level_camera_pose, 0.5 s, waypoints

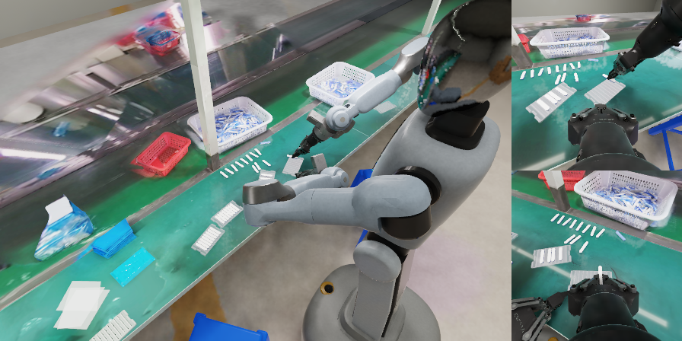R 163 980 1047, -50 85 19, 35 0 94, 8. L 169 1004 957, -32 64 70, 91 0 41, 0. Camera 1016, 0 72 70, 100 0 0
R541745512450585519535500594008 L542751489468564570591500541000

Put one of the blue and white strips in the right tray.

R543748511450585519536500593000 L542752489468564570591501541000
